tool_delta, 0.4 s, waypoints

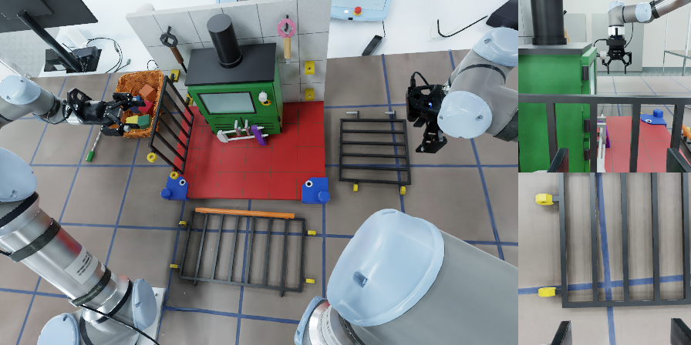R 324 726 380, -11 99 -1, 14 2 99, 77. L -468 640 484, 99 13 -7, -7 -1 -100, 77. Camera 895, -15 91 38, 99 16 0

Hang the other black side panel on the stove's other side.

R501498652500500500501 L500500500500500500499
